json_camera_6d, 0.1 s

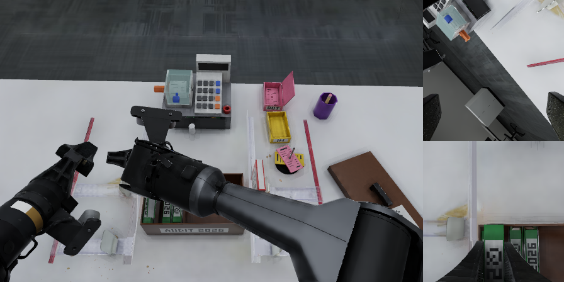R -110 46 587, -17 14 97, 98 11 16, 16. L -234 49 507, 9 -40 91, -62 69 36, 92. Camera 692, 0 -54 -84
{"right": {"position": [-0.110, 0.046, 0.587], "rotation": [0.082, -0.984, 0.158, 0.982, 0.107, 0.157], "gripper": 0.016}, "left": {"position": [-0.234, 0.049, 0.507], "rotation": [0.776, 0.601, 0.191, -0.624, 0.692, 0.363], "gripper": 0.092}}

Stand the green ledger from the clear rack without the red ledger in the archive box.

{"right": {"position": [-0.104, 0.051, 0.590], "rotation": [0.075, -0.988, 0.132, 0.985, 0.095, 0.146], "gripper": 0.001}, "left": {"position": [-0.234, 0.049, 0.507], "rotation": [0.776, 0.601, 0.191, -0.624, 0.692, 0.363], "gripper": 0.092}}
